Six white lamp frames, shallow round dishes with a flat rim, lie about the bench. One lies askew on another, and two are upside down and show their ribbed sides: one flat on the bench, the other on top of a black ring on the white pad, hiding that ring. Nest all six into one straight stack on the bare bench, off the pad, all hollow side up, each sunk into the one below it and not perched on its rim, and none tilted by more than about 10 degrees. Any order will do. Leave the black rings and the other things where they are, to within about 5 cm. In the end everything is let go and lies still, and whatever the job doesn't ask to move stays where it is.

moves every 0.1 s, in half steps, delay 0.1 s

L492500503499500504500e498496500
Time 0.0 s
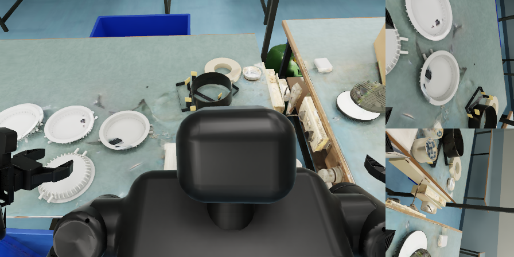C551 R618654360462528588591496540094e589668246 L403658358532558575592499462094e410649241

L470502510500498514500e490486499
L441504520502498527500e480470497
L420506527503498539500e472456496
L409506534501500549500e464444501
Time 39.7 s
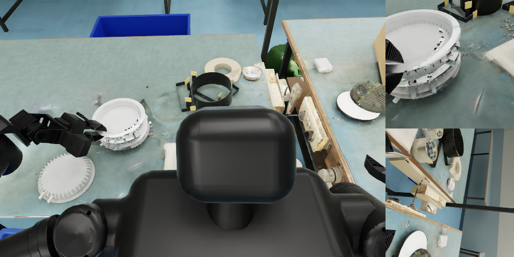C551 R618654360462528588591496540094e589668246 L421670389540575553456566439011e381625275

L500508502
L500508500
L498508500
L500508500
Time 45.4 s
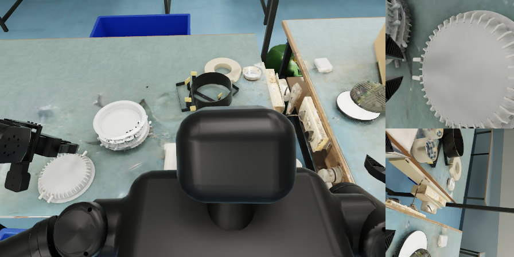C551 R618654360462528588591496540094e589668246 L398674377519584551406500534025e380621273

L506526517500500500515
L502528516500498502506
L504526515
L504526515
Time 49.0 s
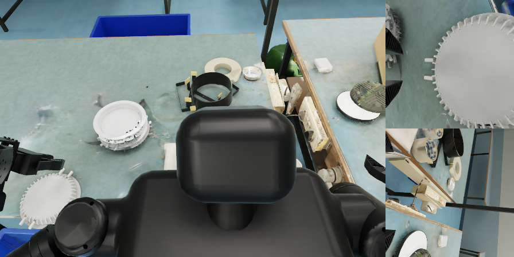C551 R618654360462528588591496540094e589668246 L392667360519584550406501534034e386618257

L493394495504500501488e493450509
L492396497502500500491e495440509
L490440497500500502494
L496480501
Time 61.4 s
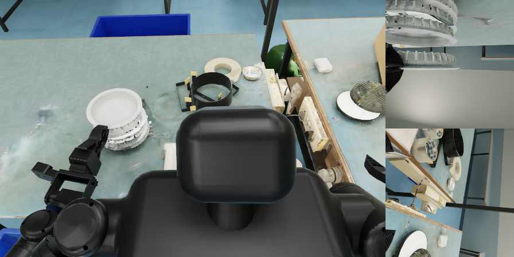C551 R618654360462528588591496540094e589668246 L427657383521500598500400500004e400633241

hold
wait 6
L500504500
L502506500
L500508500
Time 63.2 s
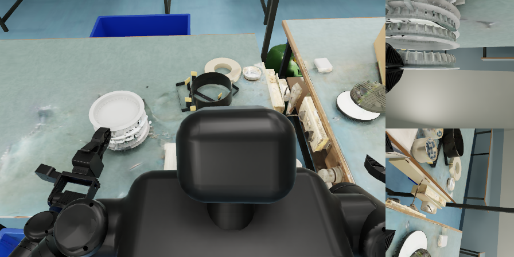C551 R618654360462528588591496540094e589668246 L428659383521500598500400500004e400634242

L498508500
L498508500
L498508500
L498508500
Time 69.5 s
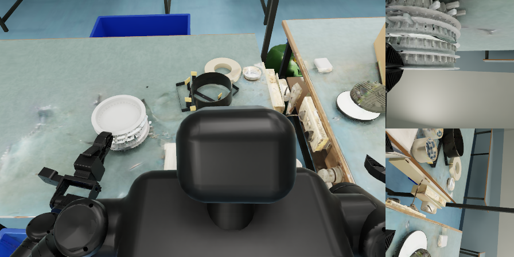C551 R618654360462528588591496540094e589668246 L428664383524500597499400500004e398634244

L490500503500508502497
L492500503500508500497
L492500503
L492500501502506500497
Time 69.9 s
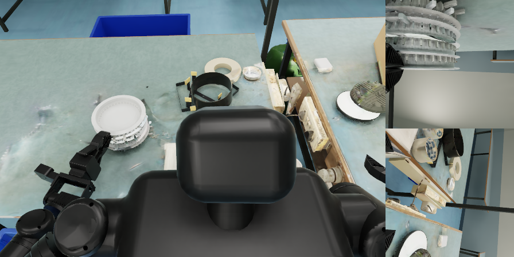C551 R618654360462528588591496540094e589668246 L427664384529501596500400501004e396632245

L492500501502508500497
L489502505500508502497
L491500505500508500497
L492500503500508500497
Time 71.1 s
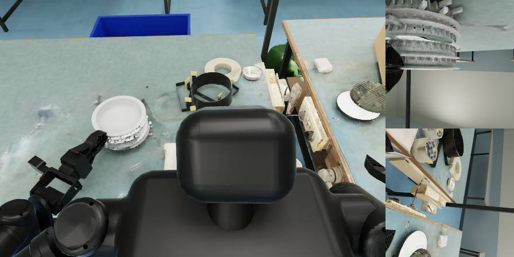C551 R618654360462528588591496540094e589668246 L424665384543500590500400500004e391629252

L496508501
L496510501
L498512502
L500500500
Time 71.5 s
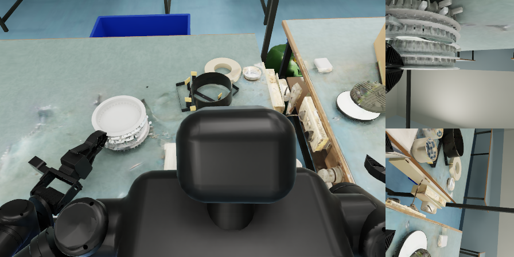C551 R618654360462528588591496540094e589668246 L424666384543499590500400499004e391629252

L500500500500500500497
hold
hold
hold
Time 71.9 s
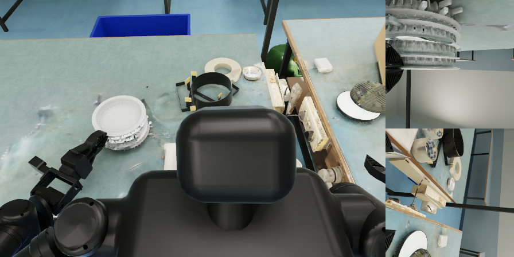C551 R618654360462528588591496540094e589668246 L424666385543499590500400499004e391629252

hold
hold
hold
L500498500500500500514
L500496500500500500513
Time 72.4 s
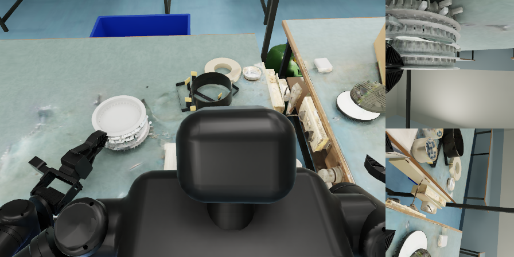C551 R618654360462528588591496540094e589668246 L424666384543499590500400499004e391629252

L489474478500500500515
L478458457498500500509
L475428458500498500512
L484414470500498502509
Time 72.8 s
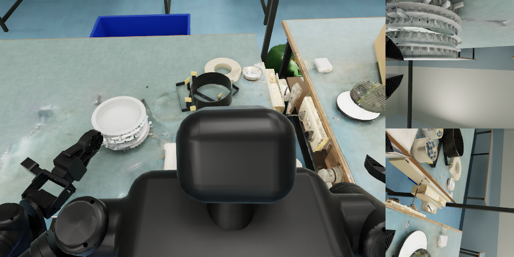C551 R618654360462528588591496540094e589668246 L421659380544499590499400499019e394627247

L494442483502500502506
L497482494
hold
hold
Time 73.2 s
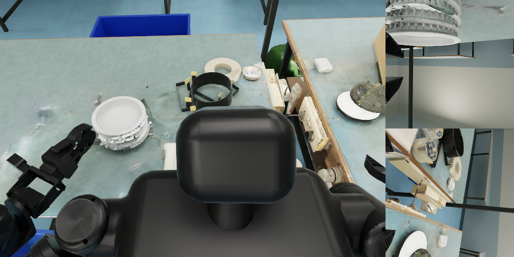C551 R618654360462528588591496540094e589668246 L420650377544499590500400499026e397624241

hold
L511510493498502500500e503500496
L545536478494508501500e509506491
L593564456490514503500e519512482
L636578436488522500500e528518476
L668572422488526498500e534524472
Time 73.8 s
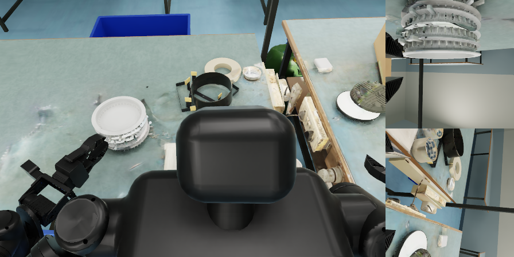C551 R618654360462528588591496540094e589668246 L433660371550504586503400504026e399625239

L685552414490528497500e541526469
L692520413499528494500e545526468
L681490420505526493500e544524472
L661464433507522491500e544522474
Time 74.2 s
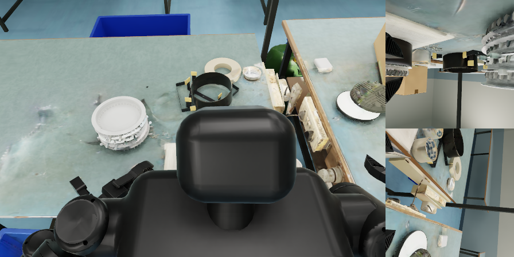C551 R618654360462528588591496540094e589668246 L469670353566508575504400507026e407630233

L630452449509516491500e539518477
L596450465509510493500e531514482
L555464481507506495500e520508489
L521480495e509504495
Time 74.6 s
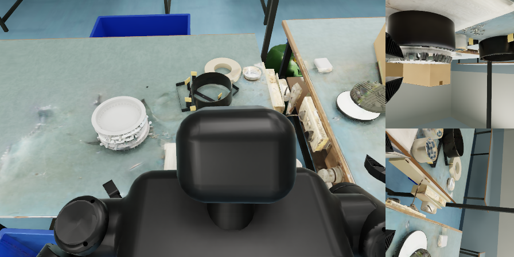C551 R618654360462528588591496540094e589668246 L492662343574501567501400501026e414633229

L504494501
L502496502
L502496502
hold
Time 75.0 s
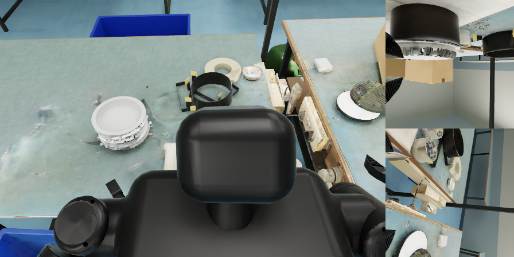C551 R618654360462528588591496540094e589668246 L494661343575500567500400500026e415634229

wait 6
L502510500500498500494
L506522501500498500494
L508530501498500500495
L508530503
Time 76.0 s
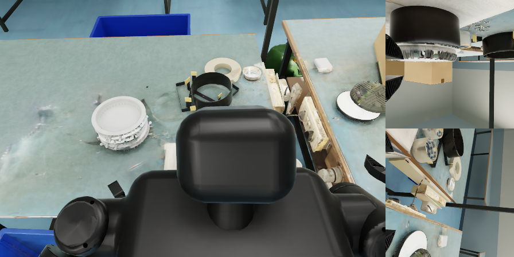C551 R618654360462528588591496540094e589668246 L495663343574500567500400500022e416635229

L510530501
L510532501
L506522501
L509520505
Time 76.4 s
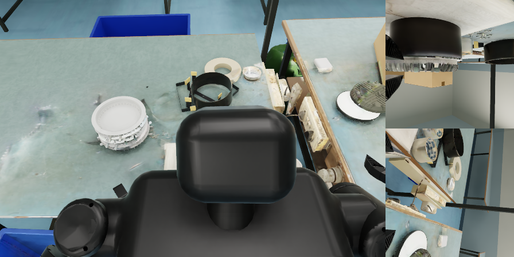C551 R618654360462528588591496540094e589668246 L497669344574500567500400501021e417640230

L517520510
L518520513
L516512512
L514508512e518526504
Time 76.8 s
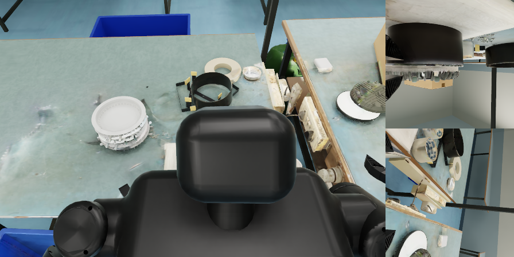C551 R618654360462528588591496540094e589668246 L500672346574500567500400501021e419645232

L512504514
L512504514
L509504507500500500479
L504502503500500500479
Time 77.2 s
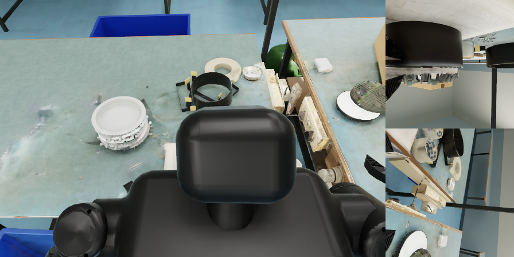C551 R618654360462528588591496540094e589668246 L502672348574500567500400500017e421649233

L500502500500500500486
hold
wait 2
L500486502
L499468504
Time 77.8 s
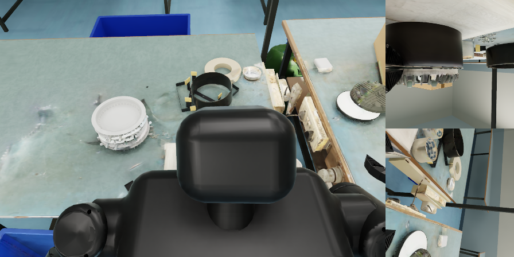C551 R618654360462528588591496540094e589668246 L503672348574500567500400501003e422650233

L498442528
L497426550
L498414562
L500412563506500501497
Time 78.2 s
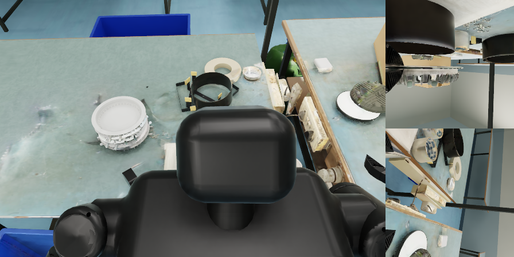C551 R618654360462528588591496540094e589668246 L502662355574502567500400503003e420655238

L500414563506500501497
L500412563506502499497
L500412563
L500412563e507566610
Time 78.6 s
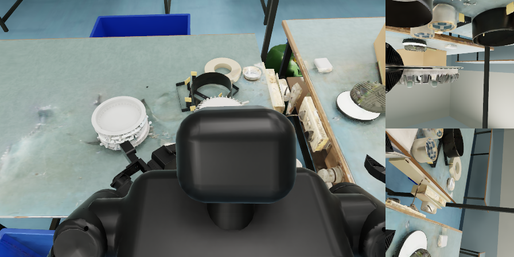C551 R618654360462528588591496540094e589668246 L501647368574502567500400503003e417666253

L503442535e513542568
L500470512
L502496500
hold
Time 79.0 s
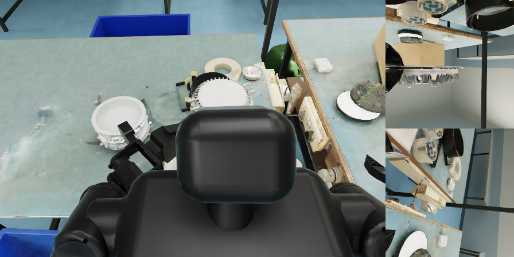C551 R618654360462528588591496540094e589668246 L502638374574500567500400500003e418673265

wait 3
L498498500534500531497
L500498500567500560497
L498500500579500571497
L498500500579500571497
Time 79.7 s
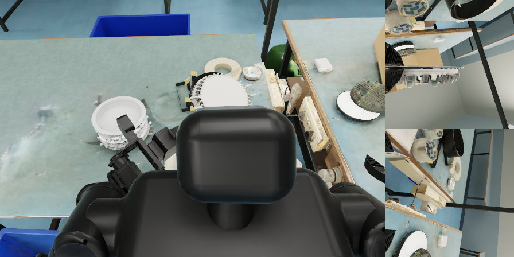C551 R618654360462528588591496540094e589668246 L502638374574500567527409470003e413672268

L500496498579500571497
L500496498579500571497
L503496494577502571497
L503498492577502571497
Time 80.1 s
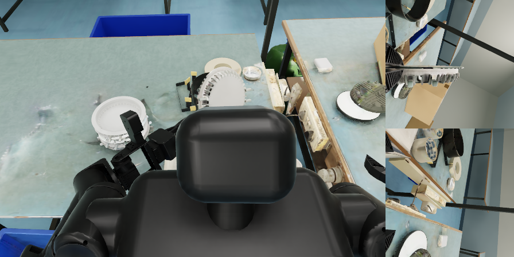C551 R618654360462528588591496540094e589668246 L501638375573500568564465431003e407668271

L505498491577502571497
L507502491577504571497
L510504489575504571497
L507508495575502571497e423406558
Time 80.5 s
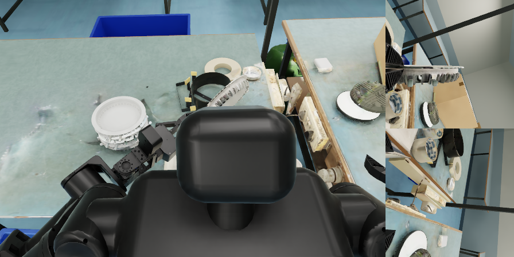C551 R618654360462528588591496540094e589668246 L501637375573499568564533431003e397659274

L505506495575502571497e433400563
L503504496577502573497
L503504496577502571497
L505502495577502571497
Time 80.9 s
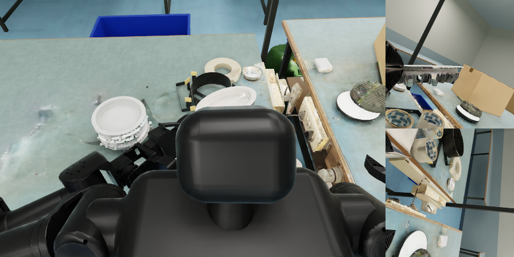C551 R618654360462528588591496540094e589668246 L501638375574500567524594474003e383639287

L503502496543500540497
L502500498509500509497
hold
L500496498
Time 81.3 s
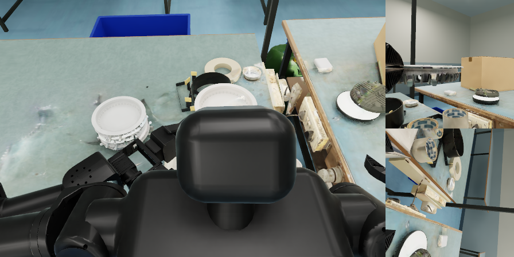C551 R618654360462528588591496540094e589668246 L501638374574501567500600499003e381631292

L500496498
hold
hold
hold
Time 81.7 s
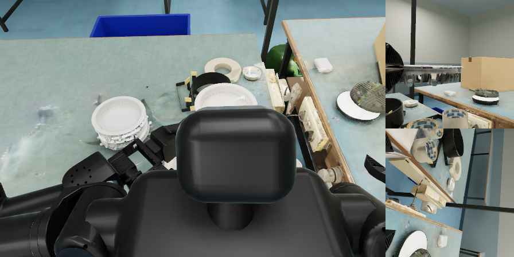C551 R618654360462528588591496540094e589668246 L502638374574500567500600499003e381631292

L500494502502500498497e501504496
L495488509505498495497e506520487
L483478522508494489497e512542469
L463472535508488485497e521558450
L439474546508484485497e532568432
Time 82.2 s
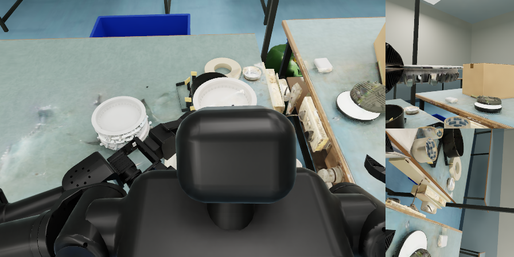C551 R618654360462528588591496540094e589668246 L500635376573494568505600503003e383637288

L412484555508476487497e542568415
L381502558505468491497e552562400
L356522551501464494497e562550389
L331544539496458499497e569534382
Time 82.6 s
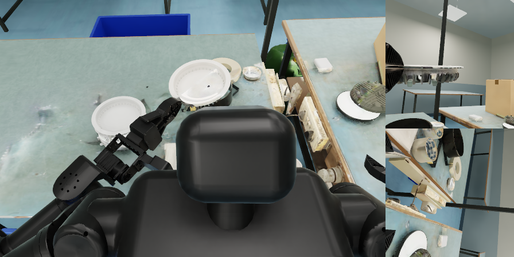C551 R618654360462528588591496540094e589668246 L481632386559484579513599510003e391649271

L316562519491456505497e575518381
L317572495488458511497e576502387
L328574476486460512497e572488401
L351568466484466512497e563482420
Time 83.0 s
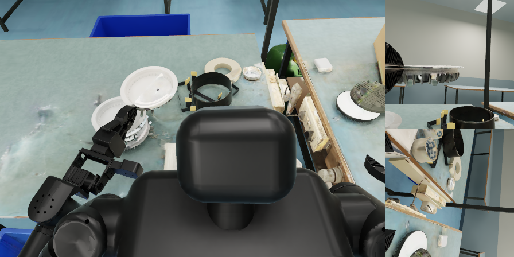C551 R618654360462528588591496540094e589668246 L447643388535491593507599507003e406653249

L386554462486476510497e551482440
L429532472491486507497e531486466
L469516488495494503497e512492486
L492506497
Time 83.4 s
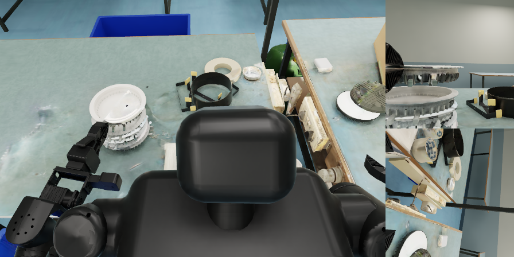C551 R618654360462528588591496540094e589668246 L427652383522499598500600500003e414650238

hold
hold
hold
hold
hold
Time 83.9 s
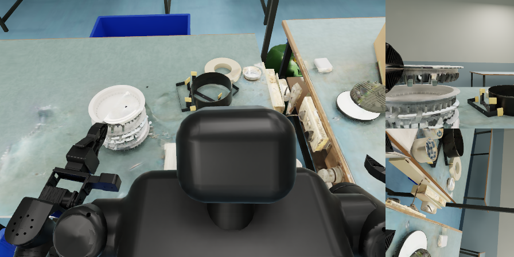C551 R618654360462528588591496540094e589668246 L427653382521500598500600500003e415650238

hold
L498502500
L498504500
L498506502
L498508502
L498508502
L500506502
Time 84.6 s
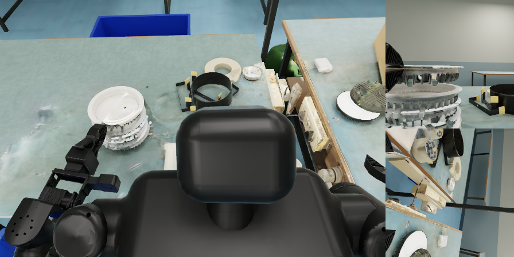C551 R618654360462528588591496540094e589668246 L426654382521500598500600500003e415650238

L502506502
L502506502
L500506502
hold
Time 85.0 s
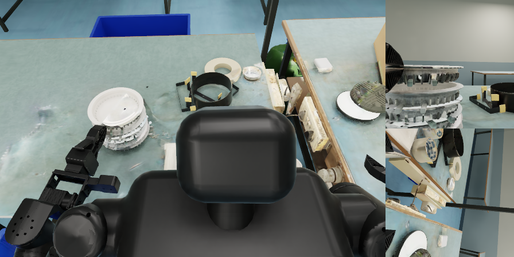C551 R618654360462528588591496540094e589668246 L425655382521500598500600500003e415650238

L502502500
L504504501
L504506503
L504508503
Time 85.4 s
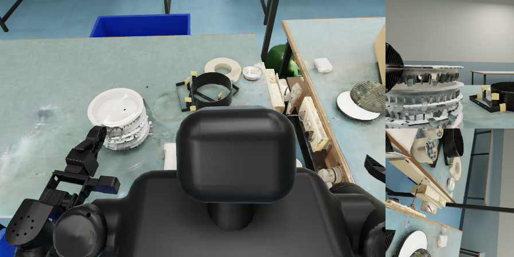C551 R618654360462528588591496540094e589668246 L425656382521500598500600500003e415650238

L502506502
L502506500
L504504501
L504504501
